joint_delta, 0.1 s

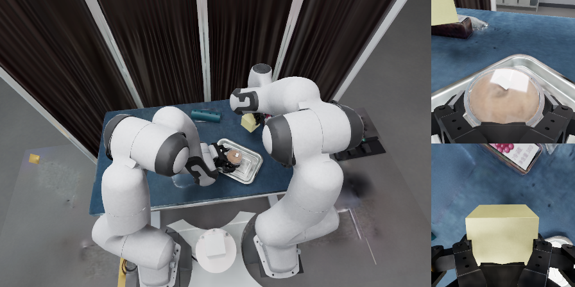R joints 7 11 -4 -129 2 141 8, 539 -228 146, 0 0 -100, -79 -62 0, 58. L joints -26 24 -7 -142 -135 132 126, 382 -125 53, 26 -83 -49, -95 -30 0, 85. Camera -118 -2 1110, 49 -3 -87, -10 -100 -2

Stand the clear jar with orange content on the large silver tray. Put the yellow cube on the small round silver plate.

R500500500500500500500460 L497504502501499502502501
